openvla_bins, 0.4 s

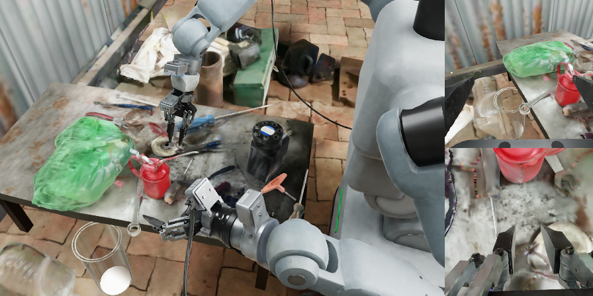R -136 -21 1099, -19 90 39, -91 -31 28, 30. L -121 100 751, -81 -21 55, 56 -57 60, 101. Camera 859, 0 -69 -72

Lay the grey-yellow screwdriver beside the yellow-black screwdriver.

142 145 110 110 110 125 86 128 128 128 128 128 128 255
